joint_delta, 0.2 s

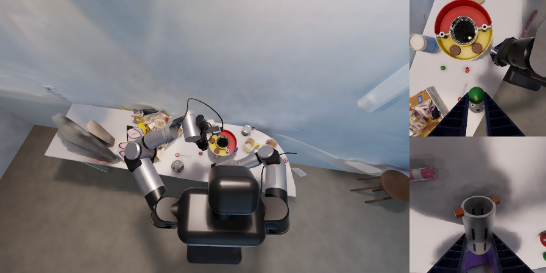R joints -79 -29 103 -111 -37 71 -136, 309 -24 27, 30 5 -95, 24 96 13, 35. L joints -88 56 -42 -109 97 99 86, 354 68 364, 11 -26 -96, -95 -31 -3, 24. Camera -1 53 1270, 40 2 -92, 2 -100 -1

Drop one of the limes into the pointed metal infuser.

R469445451432441501507465 L420453430589525485539476
